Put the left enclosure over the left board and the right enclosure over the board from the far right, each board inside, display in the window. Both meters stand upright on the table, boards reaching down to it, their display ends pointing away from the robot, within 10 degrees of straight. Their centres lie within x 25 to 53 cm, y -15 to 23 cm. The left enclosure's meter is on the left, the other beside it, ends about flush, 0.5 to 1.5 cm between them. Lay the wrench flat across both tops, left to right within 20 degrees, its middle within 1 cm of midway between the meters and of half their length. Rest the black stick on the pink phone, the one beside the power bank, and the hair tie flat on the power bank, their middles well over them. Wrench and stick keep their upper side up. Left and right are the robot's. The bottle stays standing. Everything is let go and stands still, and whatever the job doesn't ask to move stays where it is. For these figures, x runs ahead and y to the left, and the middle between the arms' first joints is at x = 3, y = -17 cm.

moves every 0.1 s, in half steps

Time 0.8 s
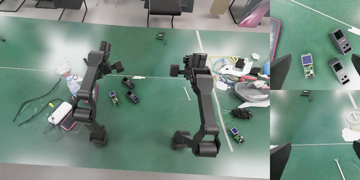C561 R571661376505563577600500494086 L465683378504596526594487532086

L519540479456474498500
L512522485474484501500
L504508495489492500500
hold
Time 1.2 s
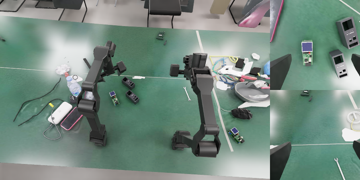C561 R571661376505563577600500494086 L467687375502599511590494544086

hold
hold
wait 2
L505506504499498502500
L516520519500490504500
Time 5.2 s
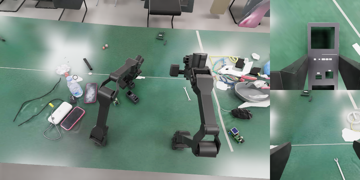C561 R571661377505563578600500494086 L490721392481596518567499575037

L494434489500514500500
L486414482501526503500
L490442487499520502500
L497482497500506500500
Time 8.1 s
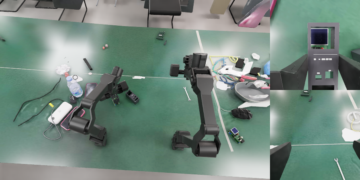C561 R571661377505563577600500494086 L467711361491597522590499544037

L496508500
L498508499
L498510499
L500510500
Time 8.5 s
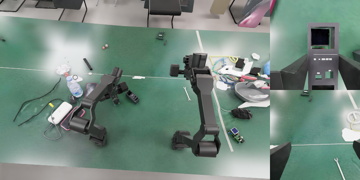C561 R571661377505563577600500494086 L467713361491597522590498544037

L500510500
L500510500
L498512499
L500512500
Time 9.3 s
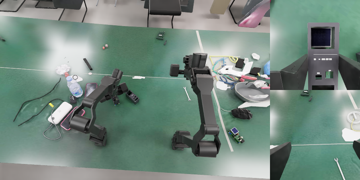C561 R571661377505563577600500494086 L467716361491597522590498544037

L500508500
L500508500
L498510499
L500510500
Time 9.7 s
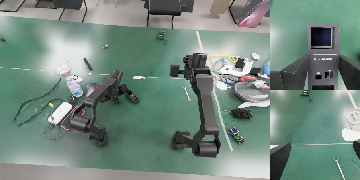C561 R571661377505563577600500494086 L467718361491597522590498544037

L500510500
L500510500
L498510499
L499512497
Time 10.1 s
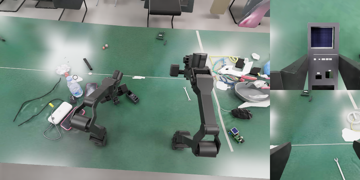C561 R571661377505563577600500494086 L467720361491597522590498544037

L500510500
L500510500
L500510500
L500510500
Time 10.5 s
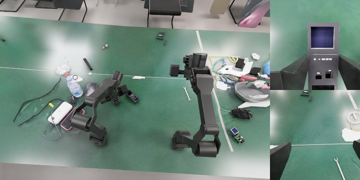C561 R571661377505563577600500494086 L467721361491597522590498544037

L500508500
L501506498
hold
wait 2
L498502499499504502500
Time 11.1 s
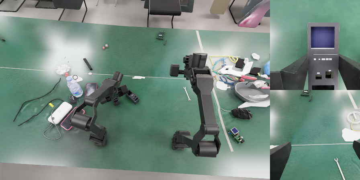C561 R571661377505563577600500494086 L467722361491597522590499544037

L497502497499516502500
L498502495497530501500
L496502494498540499500
L494500493500546500500
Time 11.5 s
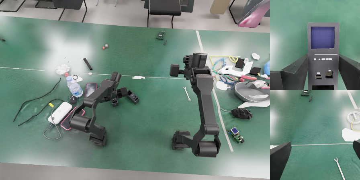C561 R571661377505563577600500494086 L466723360495597522597499524037

L496502494502548501500
L496502494504544501500
L498502495502536501500
L499500497502522501500
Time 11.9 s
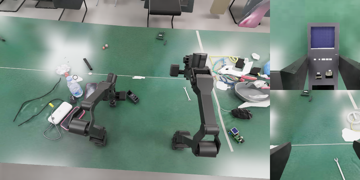C561 R571661377505563577600500494086 L465723358502597524600499496037

L501498498502510501500
hold
hold
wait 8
L500500500500500500514
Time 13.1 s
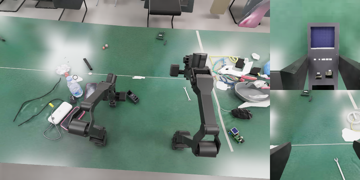C561 R571661377505563577600500494086 L466723358503597524600499494039

L500500500500500500510
L500500500500500500506
hold
L500480500
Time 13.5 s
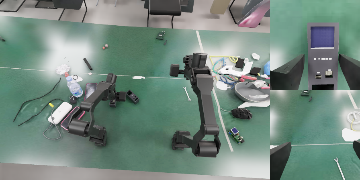C561 R571661377505563577600500494086 L466722358503597524600499494048

L500460500
L488438536501488498500
L477428570501476498500
L472420588501470498500
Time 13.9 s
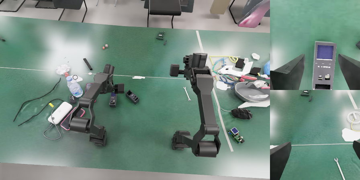C561 R571661377505563577600500494086 L463710367501597525600498504047

L473424586500470500500
L473424586500470500500
L471426585500470500500
L484456552500482500500
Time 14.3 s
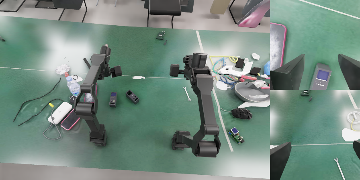C561 R571661377505563577600500494086 L458696384496597525597498524047

L494488515498494499500
hold
hold
hold
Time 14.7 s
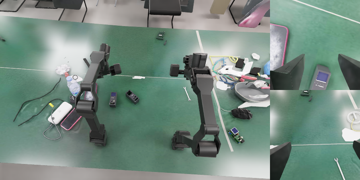C561 R571661377505563577600500494086 L457695385496597524597498525047

hold
L496502511500498500500
L482504540504494500500
L461508577510486497500
L441516608512482496500
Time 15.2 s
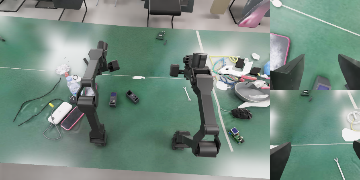C561 R571661377505563577600500494086 L452697396495596527595496530047

L419526629514478497500
L399538637516476498500
L381546634519476497500
L370554619518478498500
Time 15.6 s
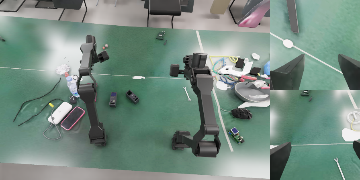C561 R571661377505563577600500494086 L431706422492593537589490545047

L371558598517478500500
L381556574514480501500
L407544550511486500500
L442526529506492500500
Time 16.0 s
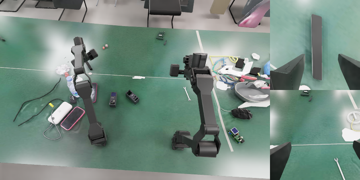C561 R571661377505563577600500494086 L410717434487589543582486555047

L479510511
L499504504
hold
hold
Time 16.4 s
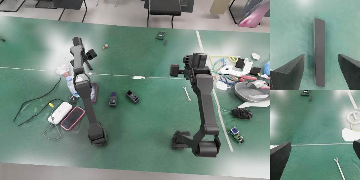C561 R571661377505563577600500494086 L408718435486589543582486555047

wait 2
L502520507
L500562517
L501576520
L503548510
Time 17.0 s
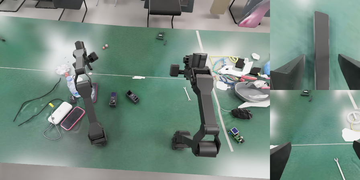C561 R571661377505563577600500494086 L409728438487589543582486555047

L501510503
hold
hold
hold
hold
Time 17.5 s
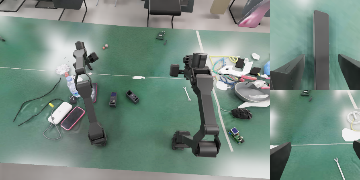C561 R571661377505563577600500494086 L409729438487589544582486555047

L500502500501500498466
L500502500501500498466
L501504498500500500480
hold
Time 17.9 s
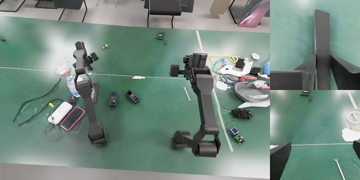C561 R571661377505563577600500494086 L409729438487589544582485555017

hold
hold
L498482499500500500506
L500462500
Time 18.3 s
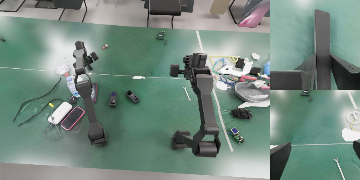C561 R571661377505563577600500494086 L409727438487589544582485555017

L498434471500512500500
L500414446499524502500
L496442460501518503500
L501480487500508500500
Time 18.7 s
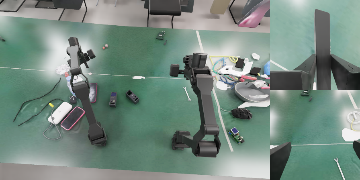C561 R571661377505563577600500494086 L408714431491589545588486546017

L503506499
L502504501
hold
hold
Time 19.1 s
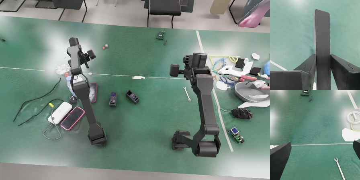C561 R571661377505563577600500494086 L408714431492589545588485546017

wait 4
L497498497
L483496489498504506500
L461490478496508511500
L440484468496512516500
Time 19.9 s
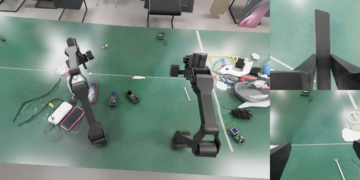C561 R571661377505563577600500494086 L404713429490589544590489542017

L425480456493514519500
L416476446489518522500
L407474436489520523500
L404474426487522523500
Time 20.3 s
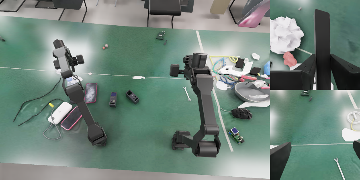C561 R571661377505563577600500494086 L386708417484590540595504530017

L405474420484522524500
L407470414482524523500
L415470411482526523500
L422472409481524521500
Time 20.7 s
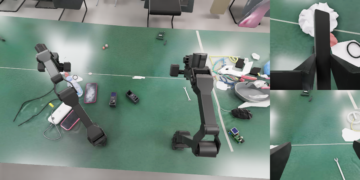C561 R571661377505563577600500494086 L368703400477591533597520511017

L430476410482522519500
L440478418483520515500
L451480427484518513500
L463484440486516509500
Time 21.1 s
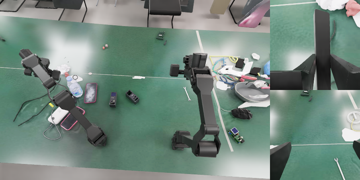C561 R571661377505563577600500494086 L357698385473592527595529495017

L473486455491512507500
L485492473494506504500
L494498487
hold
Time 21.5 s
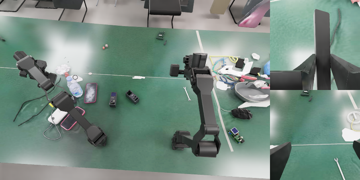C561 R571661377505563577600500494086 L354697380472593525594531490017

hold
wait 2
L502502494498502499500
L506512479495508496500
L516524455488516491500
